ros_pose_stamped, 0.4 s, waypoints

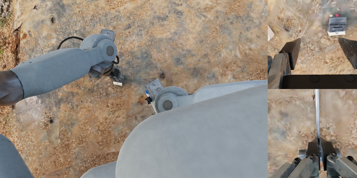R 198 -78 23, 0 0 -100, 30 -96 0, 5. L 380 76 60, 0 1 -100, -50 -87 -1, 62. Camera 86 60 1196, 20 -6 -98, -27 -96 0
right_pose: {position: {x: 0.1980, y: -0.0784, z: 0.0234}, orientation: {x: 0.989, y: 0.150, z: -0.002, w: 0.001}}
right_gripper: {position: 0.0049}
left_pose: {position: {x: 0.3804, y: 0.0757, z: 0.0600}, orientation: {x: -0.966, y: 0.257, z: 0.000, w: 0.003}}
left_gripper: {position: 0.0616}

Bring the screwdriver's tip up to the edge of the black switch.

right_pose: {position: {x: 0.2667, y: -0.0903, z: 0.0371}, orientation: {x: 0.924, y: 0.381, z: 0.000, w: 0.000}}
right_gripper: {position: 0.0000}
left_pose: {position: {x: 0.3804, y: 0.0757, z: 0.0600}, orientation: {x: -0.966, y: 0.258, z: -0.001, w: 0.003}}
left_gripper: {position: 0.0605}
